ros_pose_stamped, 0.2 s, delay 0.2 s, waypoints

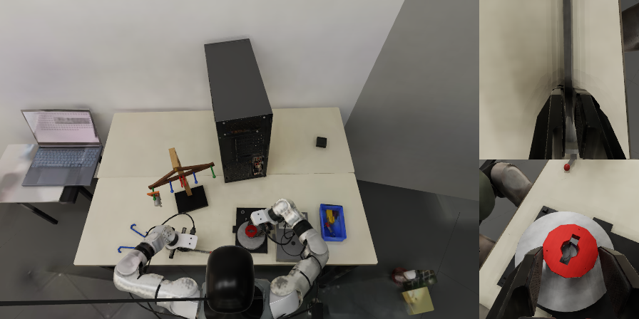R 265 -64 74, -28 69 -67, 93 37 0, 46. L 209 195 20, -6 -34 -94, -99 15 1, 7. Camera -83 -37 1147, 53 2 -85, -1 -100 -3
right_pose: {position: {x: 0.2652, y: -0.0643, z: 0.0738}, orientation: {x: -0.510, y: -0.757, z: -0.230, w: 0.338}}
right_gripper: {position: 0.0462}
left_pose: {position: {x: 0.2095, y: 0.1954, z: 0.0198}, orientation: {x: 0.641, y: -0.747, z: 0.111, w: 0.137}}
left_gripper: {position: 0.0073}

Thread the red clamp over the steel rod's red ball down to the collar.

right_pose: {position: {x: 0.2671, y: -0.0636, z: 0.0747}, orientation: {x: -0.508, y: -0.756, z: -0.235, w: 0.340}}
right_gripper: {position: 0.0008}
left_pose: {position: {x: 0.2083, y: 0.1981, z: 0.0425}, orientation: {x: 0.642, y: -0.747, z: 0.108, w: 0.136}}
left_gripper: {position: 0.0000}
